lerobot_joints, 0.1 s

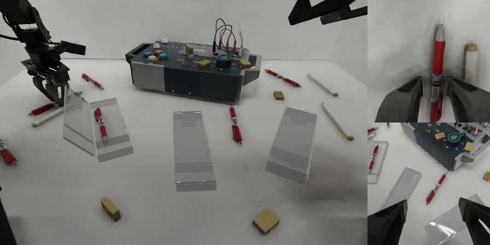R joints 30 -53 63 3 33 2, 212 -163 255, 60 41 -69, 49 -87 -9, 68. L joints 8 32 14 -1 42 45, 413 352 13, 1 0 -100, -60 -80 -1, 27. Camera -104 13 312, 81 0 -59, -1 -100 0
{"right_j1.pos": 30.0, "right_j2.pos": -53.5, "right_j3.pos": 63.4, "right_j4.pos": 2.6, "right_j5.pos": 33.4, "right_j6.pos": 1.9, "right_grip.pos": 100, "left_j1.pos": 8.3, "left_j2.pos": 32.4, "left_j3.pos": 14.0, "left_j4.pos": -0.6, "left_j5.pos": 41.7, "left_j6.pos": 45.0, "left_grip.pos": 39}

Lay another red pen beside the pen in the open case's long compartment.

{"right_j1.pos": 30.0, "right_j2.pos": -53.5, "right_j3.pos": 63.4, "right_j4.pos": 2.6, "right_j5.pos": 33.4, "right_j6.pos": 1.9, "right_grip.pos": 100, "left_j1.pos": 8.4, "left_j2.pos": 33.0, "left_j3.pos": 14.2, "left_j4.pos": -0.4, "left_j5.pos": 41.8, "left_j6.pos": 45.0, "left_grip.pos": 41}
